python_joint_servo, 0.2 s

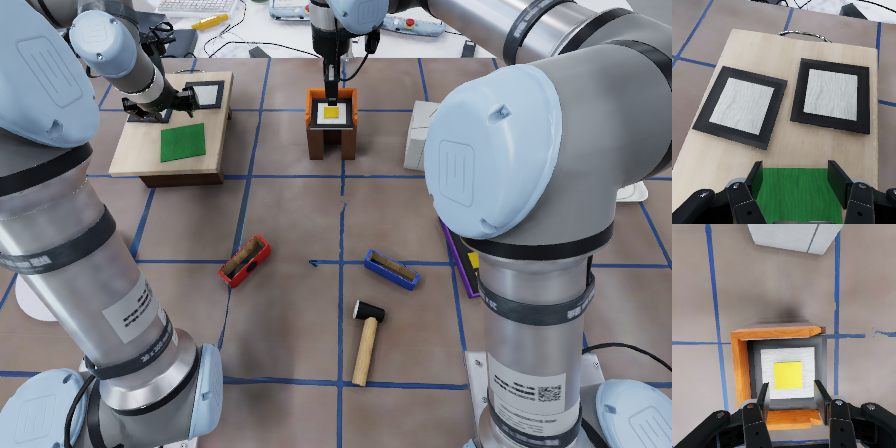R joints 111 -52 62 -100 -90 -248, 656 24 174, 0 0 -100, -100 0 0, 44. L joints -77 -116 -83 -224 -91 178, 609 383 155, 45 12 -88, 25 -97 0, 62. Camera 4 -2 725, 49 2 -87, 2 -100 -1
right.servo_j([1.943, -0.912, 1.079, -1.754, -1.577, -4.335])
right.gripper.move(0.044)
left.servo_j([-1.347, -2.024, -1.445, -3.905, -1.590, 3.115])
left.gripper.move(0.062)

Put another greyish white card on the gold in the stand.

right.servo_j([1.874, -1.019, 1.255, -1.823, -1.576, -4.238])
